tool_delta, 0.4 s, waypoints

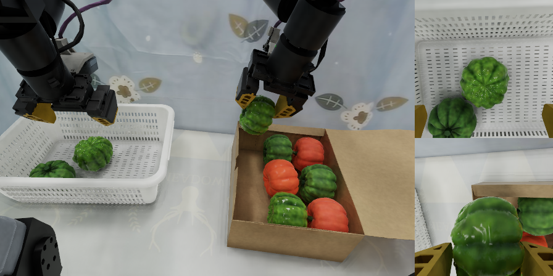R 106 246 366, -20 96 22, 97 23 -12, 51. L -230 276 358, 0 96 29, 100 1 -2, 92. Camera 405, 2 66 75, 100 -3 0

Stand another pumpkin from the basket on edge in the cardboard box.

R492511535500500500489 L489500547500500500501
